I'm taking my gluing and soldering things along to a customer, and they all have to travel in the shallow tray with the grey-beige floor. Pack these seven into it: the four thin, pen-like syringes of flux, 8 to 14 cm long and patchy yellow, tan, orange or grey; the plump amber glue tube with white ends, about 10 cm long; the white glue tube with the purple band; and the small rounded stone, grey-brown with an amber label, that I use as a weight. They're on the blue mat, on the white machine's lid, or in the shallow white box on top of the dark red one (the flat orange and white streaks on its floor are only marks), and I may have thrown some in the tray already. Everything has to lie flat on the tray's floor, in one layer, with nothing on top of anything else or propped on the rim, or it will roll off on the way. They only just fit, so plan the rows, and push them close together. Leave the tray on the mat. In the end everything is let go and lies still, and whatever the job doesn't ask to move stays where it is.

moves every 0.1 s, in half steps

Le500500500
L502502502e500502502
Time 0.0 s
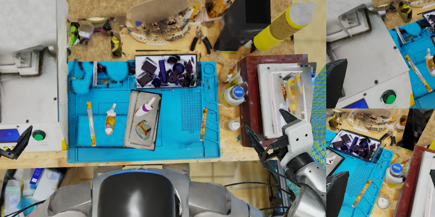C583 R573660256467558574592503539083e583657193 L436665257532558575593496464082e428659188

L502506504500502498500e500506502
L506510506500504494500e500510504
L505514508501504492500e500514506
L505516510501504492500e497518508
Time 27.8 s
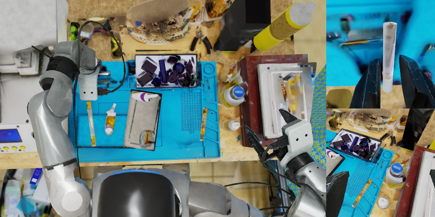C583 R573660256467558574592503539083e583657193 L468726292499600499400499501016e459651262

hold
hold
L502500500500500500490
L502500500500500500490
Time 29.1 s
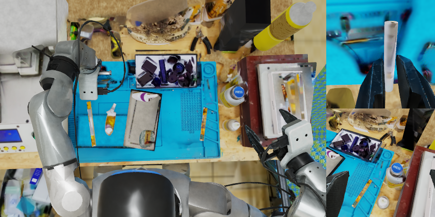C583 R573660256467558574592503539083e583657193 L468724292499600500400499501010e459650262

L502446498
L500432498
L523442464500504498491
L539456433
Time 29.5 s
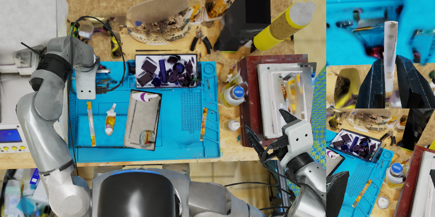C583 R573660256467558574592503539083e583657193 L468715291499600501400499501010e457643261

L562486392496508500491
L579508373496510500491
L580520363496510500491e489488491
L580518365498508500491e506502504
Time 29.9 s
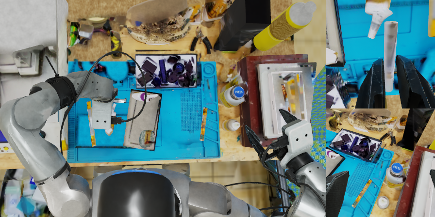C583 R573660256467558574592503539083e583657193 L481714269498600499400499507010e453636257

L577514377500508498491
L570510387500506498491
L555508408498506498491
L541506429
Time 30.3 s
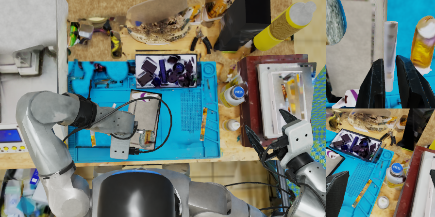C583 R573660256467558574592503539083e583657193 L492717252499600500401499512010e459638260

L523502460
L510500479
L503498490
L501500490
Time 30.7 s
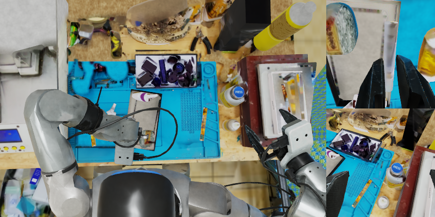C583 R573660256467558574592503539083e583657193 L494717249499600501401499511010e462639261

L501500490
L501500490
L501500492
L500500494
